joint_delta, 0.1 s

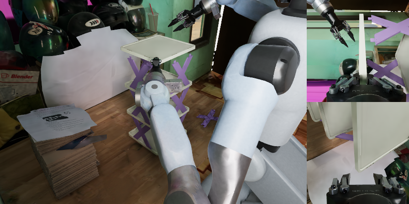R joints 7 23 -17 107 -31 31 -49, 599 -211 598, 69 42 -58, 0 81 59, 53. L joints 68 -46 -24 -128 42 -16 14, 456 59 543, 68 -74 1, 1 0 -100, 15. Camera -133 683 893, 58 -60 -55, -72 -70 0

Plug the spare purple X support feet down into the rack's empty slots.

R503499501499504500499501 L489500508507500495505485
